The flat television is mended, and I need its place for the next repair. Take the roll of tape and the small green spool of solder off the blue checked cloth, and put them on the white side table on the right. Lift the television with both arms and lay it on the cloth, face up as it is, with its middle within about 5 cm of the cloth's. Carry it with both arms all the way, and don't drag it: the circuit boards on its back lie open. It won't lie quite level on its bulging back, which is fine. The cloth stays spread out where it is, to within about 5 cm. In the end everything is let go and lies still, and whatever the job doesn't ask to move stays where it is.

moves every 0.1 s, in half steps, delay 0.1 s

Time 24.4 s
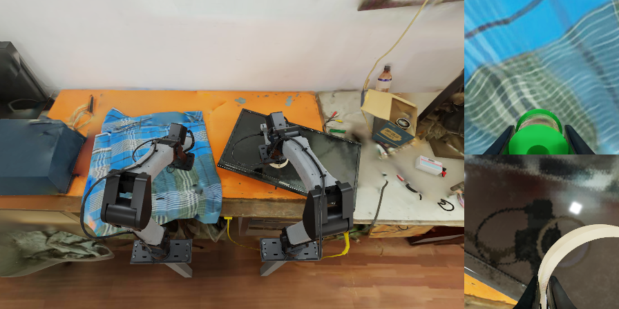C558 R543700373494595529598499521008 L460719374507595531598500480034

R588486505507522502500 L509524518510498498500
R588486505509522501500 L507528519508498499500
R587488503509522501500 L506528521508498499500
R586488501508522499500 L506526521508498499500
R588486500508522499500 L506518521508496499500
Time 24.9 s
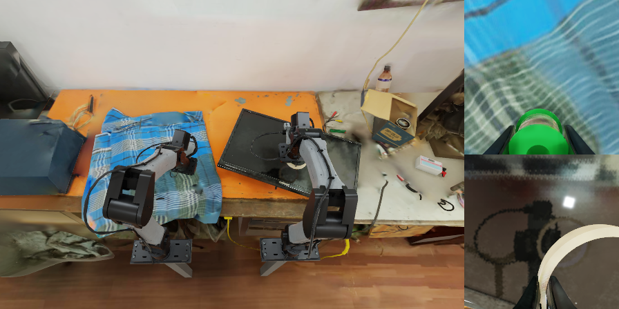C558 R562701373500595530600499503008 L461726374507595531598499479034

R589484502508522499500 L506510521508496499500
R587486503510522498500 L506504521510498498500
R587486503510522498500 L503498520508498499500
R588486505510522498500 L504496516506498500500
R590486506508522499500 L502496512
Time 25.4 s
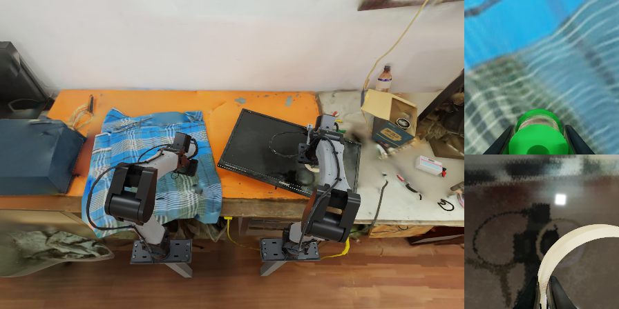C558 R579700371506595531599499486008 L461729375508594533598499479034

R592486505510522498500 L502496512504498500525
R593482507510520498500 L502496512504498500525
R592482505512520498500 L502496510504498499515
R594480505511520496500 L501498508
R593482503511522496500 L502498506
